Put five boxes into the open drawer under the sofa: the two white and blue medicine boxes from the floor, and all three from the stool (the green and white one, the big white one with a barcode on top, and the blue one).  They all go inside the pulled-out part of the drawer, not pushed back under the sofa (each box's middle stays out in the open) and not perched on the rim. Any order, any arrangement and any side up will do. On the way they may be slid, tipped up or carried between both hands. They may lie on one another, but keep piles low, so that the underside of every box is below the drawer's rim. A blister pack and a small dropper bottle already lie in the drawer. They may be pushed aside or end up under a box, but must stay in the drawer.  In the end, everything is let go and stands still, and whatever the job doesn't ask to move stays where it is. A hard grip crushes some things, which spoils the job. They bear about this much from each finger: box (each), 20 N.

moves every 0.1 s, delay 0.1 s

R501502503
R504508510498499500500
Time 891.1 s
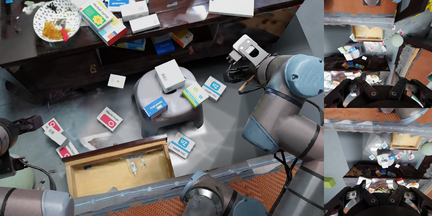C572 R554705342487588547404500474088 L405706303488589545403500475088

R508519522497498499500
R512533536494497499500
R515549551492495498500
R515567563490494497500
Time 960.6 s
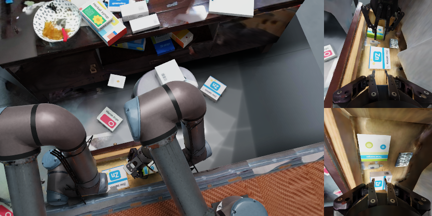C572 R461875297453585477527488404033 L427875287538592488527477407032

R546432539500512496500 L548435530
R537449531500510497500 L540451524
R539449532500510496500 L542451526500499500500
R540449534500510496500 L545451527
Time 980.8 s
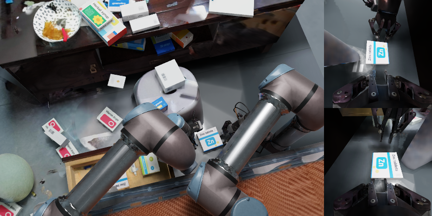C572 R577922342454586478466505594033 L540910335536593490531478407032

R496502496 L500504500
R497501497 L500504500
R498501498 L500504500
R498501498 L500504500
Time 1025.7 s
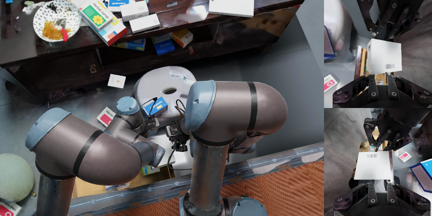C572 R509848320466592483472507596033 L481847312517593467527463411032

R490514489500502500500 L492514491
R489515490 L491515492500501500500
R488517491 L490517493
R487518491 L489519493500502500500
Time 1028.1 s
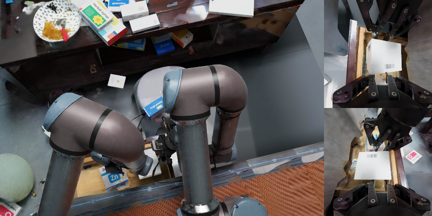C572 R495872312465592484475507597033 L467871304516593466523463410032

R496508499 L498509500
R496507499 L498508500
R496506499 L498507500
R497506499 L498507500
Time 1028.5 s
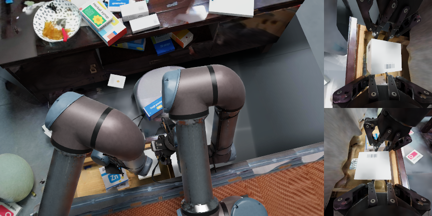C572 R494874311465592484475507597033 L467873304516593466523463410032

R497505499 L499506500
R497505499 L499506499
R497504499 L499505500
R497504499 L499505500
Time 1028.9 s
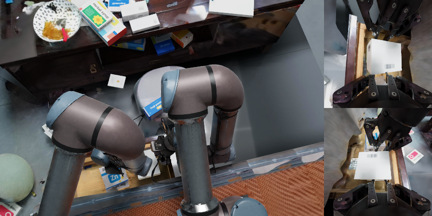C572 R494876311465592484475507597033 L466875304516593466523463410032

R497504499 L499504500
R497504499 L499504500
R497504499 L499504500
R497504499 L499505500
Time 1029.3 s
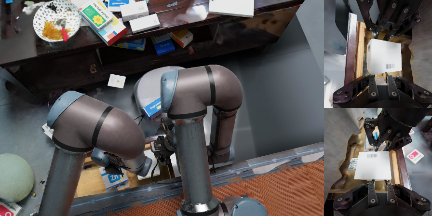C572 R493877311465592484475507597033 L466876304516593466523463410032

R498504499 L499505500
R498503499 L500504500
R498503499 L500504500
R498503499 L500504500
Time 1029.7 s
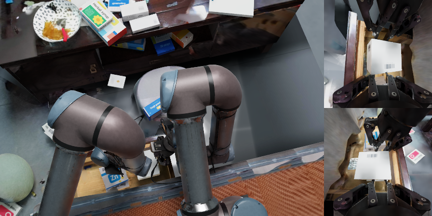C572 R493878311465592484475507597033 L466877304516593466523463410032

R498502499 L500503500
R498501499 L500502500
hold
hold
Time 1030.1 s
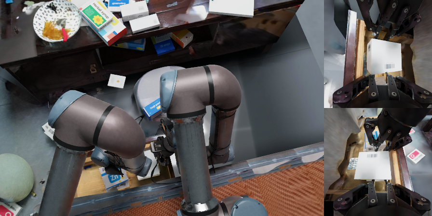C572 R493878311465592484475507597033 L466877304516593466523463410032

hold
R501500500 L498501500
R503500501 L496501499
R505500501 L495501499
R506500502 L494501498
R506498501 L493499497
R506496500 L493497497
R505481500 L494481497
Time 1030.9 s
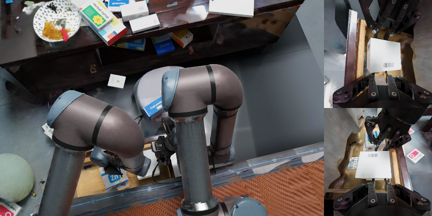C572 R494878312465592484475507597033 L465877304516593466523463410032

R504465501 L495466498
R505448501 L494448497
R506435501 L492435497
R509442503500500500540 L494444499500499501536
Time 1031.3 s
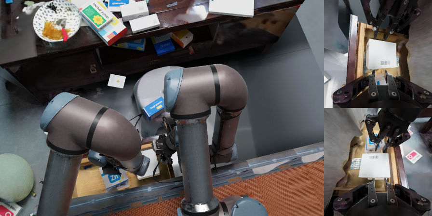C572 R495871312465592484475507597033 L464870304516593466523463410032

R512453504500500500540 L496456501500499501536
R514465505500500500540 L499470504501498502536
R516473505500500500540 L501479505501498502536
R516478506500500500540 L502484507501498502522
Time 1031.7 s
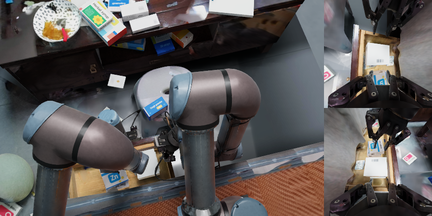C572 R498859313465592484475507597052 L463859304516593467524464410053

R516480506500501500529 L503487507501498502508
R516481506500501500515 L504488507501498503500
R516482506500500500515 L504488508502497503500
R516482507500500500505 L504488508502497503500
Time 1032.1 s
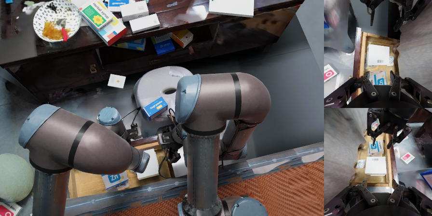C572 R501854314465592484475507597085 L463855306515594468526465410068

R516482507 L504488508502497502500
R516482507 L504489508502497502500
R516482507 L504489508501498502500
R516482507 L504489509501498502500
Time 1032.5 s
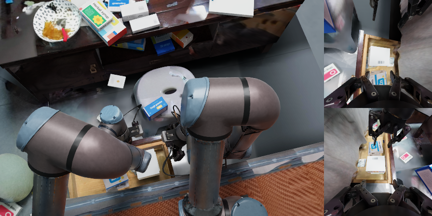C572 R505850316465592484475507597088 L465852308514594470529467410068

R516482506 L504489509501498502500
R516482506 L504488509502497503500
R516482506 L504488509502497503500
R516482506 L504488508502497503500
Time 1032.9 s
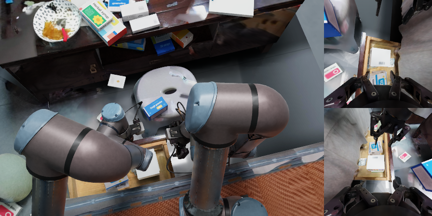C572 R509845318465592484475507597088 L466849310512595472531469410068

R516482507 L504489508502497502500
R516482507 L504489508502498502500
R516482507 L504489508502498502500
R517482507 L504489509501498502500
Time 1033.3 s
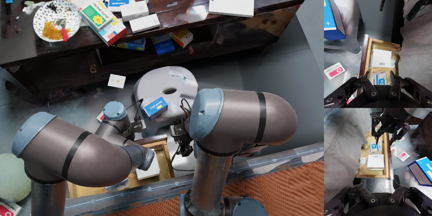C572 R513841319465592484475507597088 L467847312511596474533471410068

R517482507 L504489509501498502500
R517482507 L504488509501497502500
R516482507 L504488509502497503500
R516482507 L504488508502497503500
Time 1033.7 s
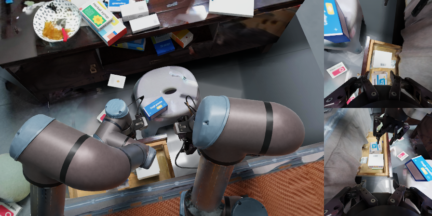C572 R517837320465592484475507597088 L468844314510596475535473410068

R516482508 L504489508502497503500
R516482508 L504489508502498502500
R516482508 L503489508502498502500
R516482508 L503489509502498502500
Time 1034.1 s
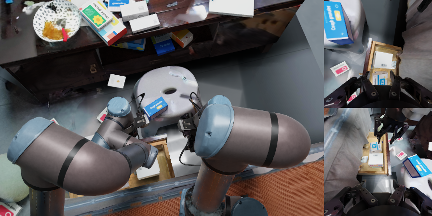C572 R520832322465592484475507597088 L469841316508597477538475411068

R516482508 L504488509501497502500
R516482508 L504488509501497502500
R516482507 L504488509501497502500
R516482507 L504489508502497503500
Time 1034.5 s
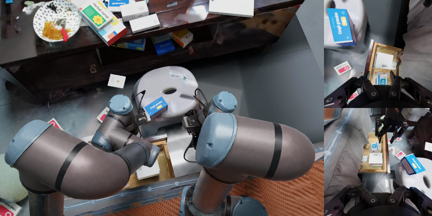C572 R524828324465592484475507597088 L470838318507597478540477411068

R516482507 L504489508502498503500
R517482507 L504489508502498503500
R517481508 L504489509502498502500
R517481508 L504488509502498502500
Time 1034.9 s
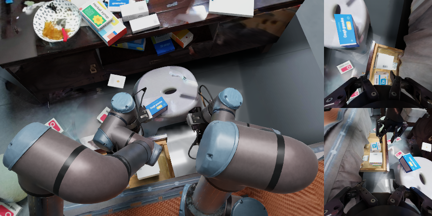C572 R528824325465592484475507597088 L471836320506598480542480411068

R516481508 L504488509502497502500
R516482508 L504488509501497502500
R516482507 L504489508501497502500
R516482507 L504489508501497502500
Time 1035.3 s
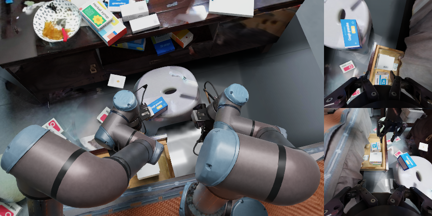C572 R532819327465592484475507597088 L472833323505598482544482412068

R516482507 L504489508502498503500
R516482507 L504489508502498503500
R516482508 L504488509502498503500
R516482508 L504488509502497502500
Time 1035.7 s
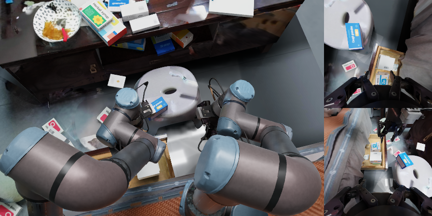C572 R536815328465592484475507597088 L473830325503599483546484413068

R517482508 L504488509502497502500
R517482508 L504488509502497502500
R516482507 L503489508502498502500
R512486506 L502492506
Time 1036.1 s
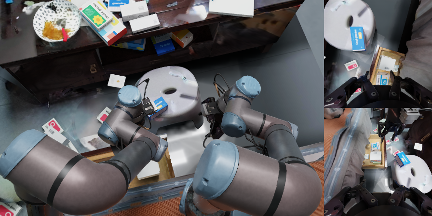C572 R539811330465592484475507597088 L474827327502599485548486413068

R512487505 L502492506501498502500
R511488505 L502493506
R511488505 L503492506
R511488505 L503493506501498502500
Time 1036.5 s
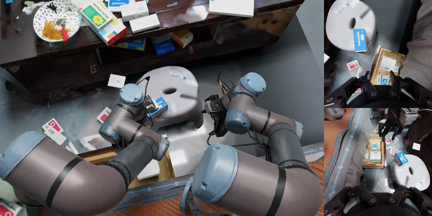C572 R542808331465592484475507597088 L475825328500599486549488414068

R510489505 L503493505
R510489504 L502494505
R509490504 L502494504
R508491504 L501495504501499501500
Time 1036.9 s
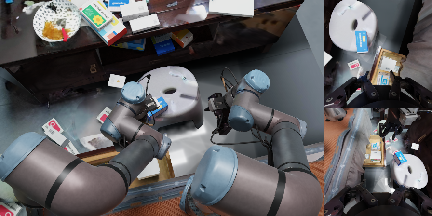C572 R545805332465592484475507597088 L476823330499599487550489414068

R507492503 L501495503
R506493503 L501495503
R506494503 L501496503501499501500
R506494503 L501496503
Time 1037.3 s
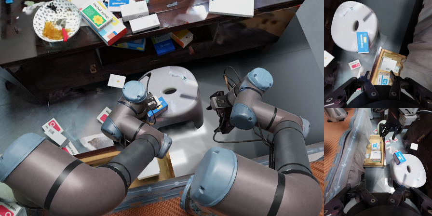C572 R546803333465592484475507597088 L476822331499599488551490414068

R505495502 L501497502
R505495502 L501497502
R504495502 L501498502500499501500
R504496502 L501498502
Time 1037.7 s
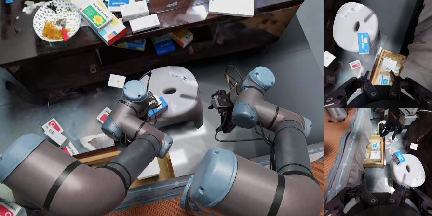C572 R547802334465592484475507597088 L476821331498599488551491415068

R504496502 L501498501
R503496502 L500498501
R503496502 L500498501
R503497502 L500498501500499501500
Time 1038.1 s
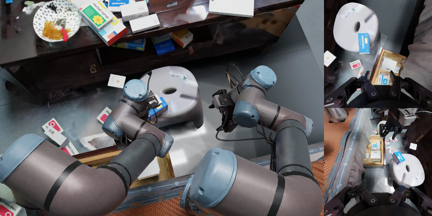C572 R548801334465592484475507597088 L476821332498599488552491415068

R503497501 L500498501
R504497501 L501498502
R504497501 L501498502
R504496502 L501498502
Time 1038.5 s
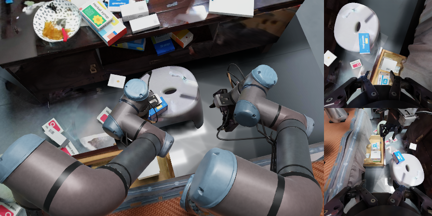C572 R549800334465592484475507597088 L477820332497599488552491415068

R503497502 L500498501501499500500
R502497501
R502498501
hold
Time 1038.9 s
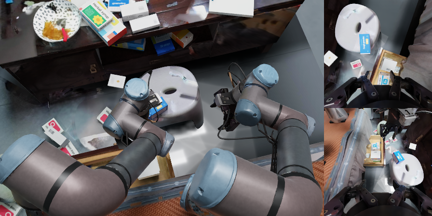C572 R549800334465592484475507597088 L477820332497599489552492415068

hold
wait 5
L505504510500500501500
L516514533501498502500
L530528561503496504500
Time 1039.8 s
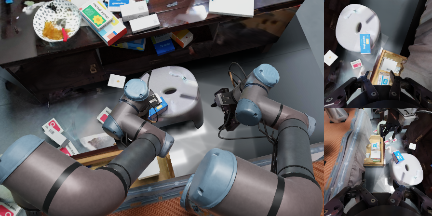C572 R550799335465592484475507597088 L477820333497599489553492416068

L542543584504495505500
L546552592505494506500
L540550580504495505500
L529538556503496504500
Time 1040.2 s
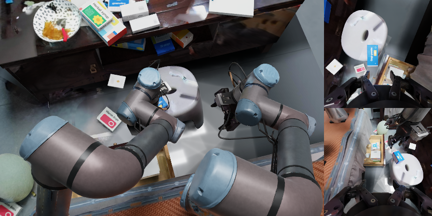C572 R550799335465592484475507597088 L486828350494600492556497417068

L517525534502497503500
L509514518
L504507508
L502504504
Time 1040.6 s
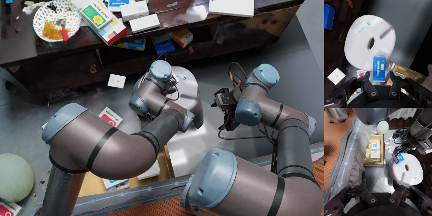C572 R550799335465592484475507597088 L492835360492599494559500419068

L501502501
hold
hold
hold
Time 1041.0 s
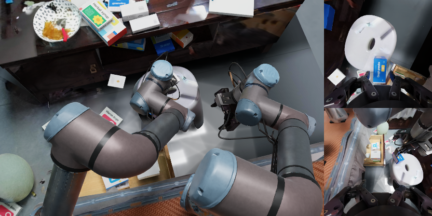C572 R550799335465592484475507597088 L492836361491599494559501419068

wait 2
L500505500499501499500
L500509500
L499513500
L499515501500501500500
L499515502
L499514502
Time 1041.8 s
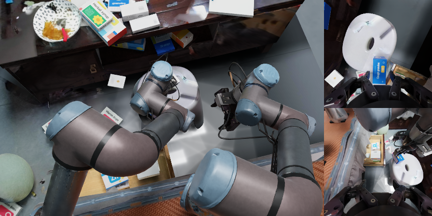C572 R550799335465592484475507597088 L492839361491599493558500419068

L499513502500501500500
L499512501
L499511501
L499510501
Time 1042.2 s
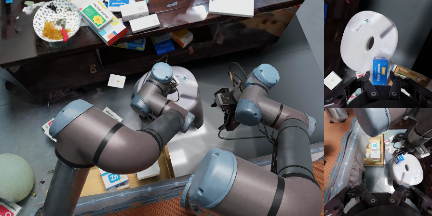C572 R550799335465592484475507597088 L492842361491599494558500418068

L499509501500501500500
L499508501
L499507501
L499507501
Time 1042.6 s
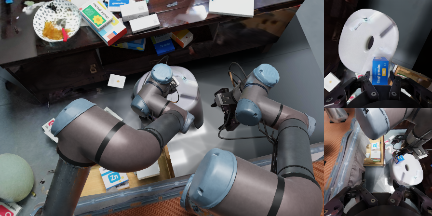C572 R550799335465592484475507597088 L492844361491599493557500418068

L499506502
L499505502
L499505502
L499504501501501500500
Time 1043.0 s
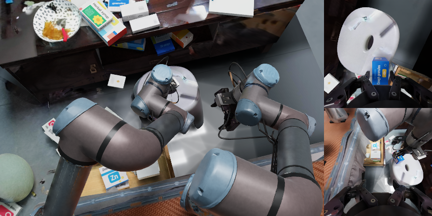C572 R550799335465592484475507597088 L492846361491599493557500418068

L499504501
L499504501
L499505500
L499505500
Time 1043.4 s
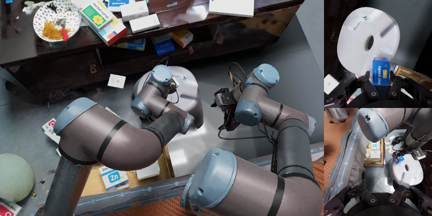C572 R550799335465592484475507597088 L492847361491599494556500417068

L499505500
L500505500
L500505500
L500504500
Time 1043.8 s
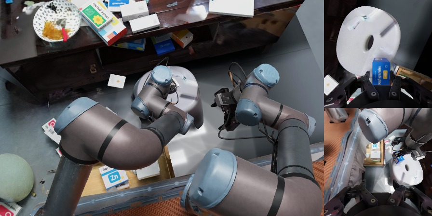C572 R550799335465592484475507597088 L492848361491599494556500417068

L500503500500500500477
L500502500500500500477
L500501500500500500477
hold
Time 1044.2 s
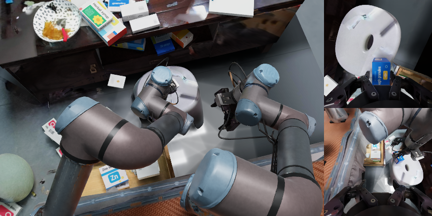C572 R550799335465592484475507597088 L491849361491599494556500417062

L500500501500500499491
hold
hold
hold
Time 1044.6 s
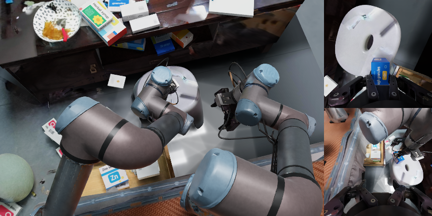C572 R550799335465592484475507597088 L492849361491599494556500417045

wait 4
L500493500
L500487500
L487472487
L474459475
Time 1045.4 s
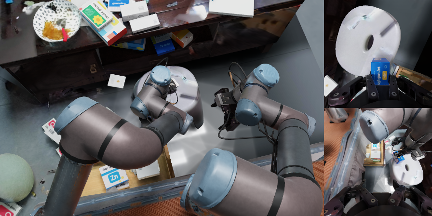C572 R550799335465592484475507597088 L491848361492599494556500417045

L462450462
L454444455
L449440451
L460454461
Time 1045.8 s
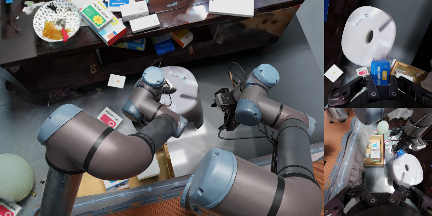C572 R550799335465592484475507597088 L484836354492600494556500417045

L459453460
L471467471
L480477480
L488487488
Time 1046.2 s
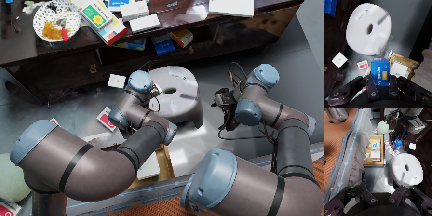C572 R550799335465592484475507597088 L474825345492600494556500417045

L494494493
L496497496
L498498498
L499499499
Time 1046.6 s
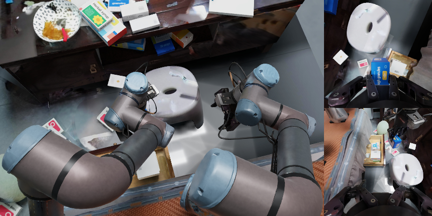C572 R550799335465592484475507597088 L472823343492600494556500417045

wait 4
L495505499500498500500
L481518494500491500500
L459537485500481500500
L435557471500470500500
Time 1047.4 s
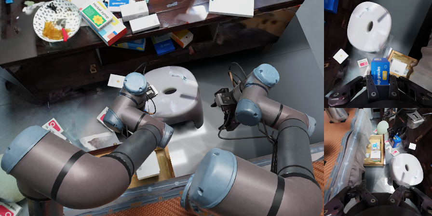C572 R550799335465592484475507597088 L470824343492599494558500419045

L413573454500458500500
L427561459500465500500
L416565444500458500500
L411566428500453500500
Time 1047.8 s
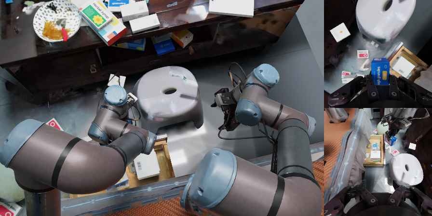C572 R550799335465592484475507597088 L453839335494599492578500438045

L428552439500461500500
L424551423500456500500
L426546411500453500500
L428542400500449500500
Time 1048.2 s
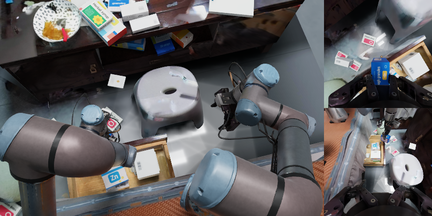C572 R550799335465592484475507597088 L435851322496599491594500465045

L445530419500460500500
L454523421500462500500
L465515431500467500500
L474511443499474500500
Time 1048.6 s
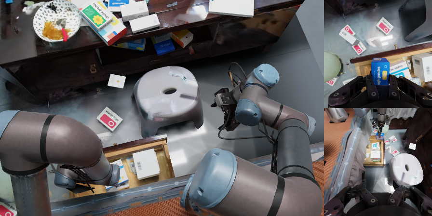C572 R550799335465592484475507597088 L419861302500600490600500502045

L483506460499481500500
L490504475500489499500
L495502487500494499500
L498501493500497499500
